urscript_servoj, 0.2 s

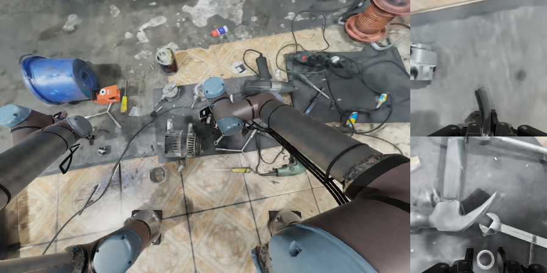R joints 110 -61 102 -122 -99 -45, 497 -43 18, -8 -19 -98, -92 40 0, 32. L joints 114 -68 116 -137 -90 25, 421 657 17, 0 0 -100, 1 100 0, 14. Camera 258 40 739, 23 1 -97, 0 -100 -1
servoj([1.9123, -1.0652, 1.7809, -2.1345, -1.7254, -0.7882]) # right
rq_move(162) # right
servoj([1.9969, -1.1874, 2.0196, -2.3985, -1.5651, 0.4450]) # left
rq_move(216) # left

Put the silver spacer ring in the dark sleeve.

servoj([1.9124, -1.0654, 1.7802, -2.1335, -1.7253, -0.7878]) # right
rq_move(172) # right
rq_move(255) # left
